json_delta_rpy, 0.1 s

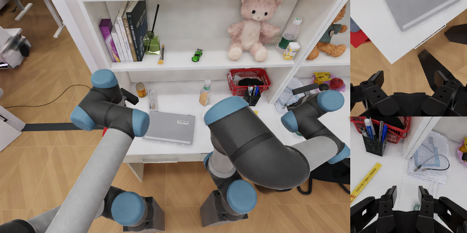R 383 -602 252, 52 -25 -82, 4 -95 31, 38. L 321 237 301, -3 3 -100, -66 -75 0, 85. Camera -105 31 993, 55 -3 -84, -9 -100 -2

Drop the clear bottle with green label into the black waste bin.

{"right": {"position": {"x": -13.0, "y": -18.3, "z": 2.9}, "rotation": {"roll": 3.7, "pitch": 1.2, "yaw": -6.8}, "grip": 0.61}}
